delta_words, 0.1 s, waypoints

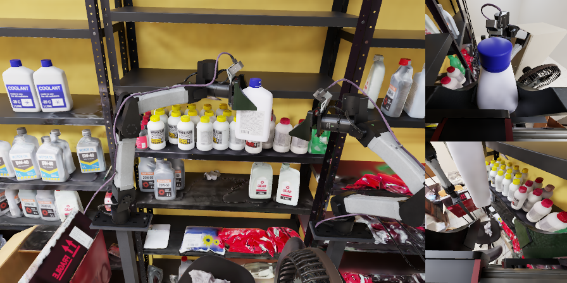R 313 443 951, -81 14 57, 58 2 81, 86. L 159 365 979, 95 0 -30, -30 0 -95, 57. Camera 986, 1 47 88, 100 -2 0

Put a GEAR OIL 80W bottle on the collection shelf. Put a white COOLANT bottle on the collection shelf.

R left 24 up 32 near 6 tipaway 6 ccw 8 tipleft 4 open 1 L up 1 tipaway 0 close 40
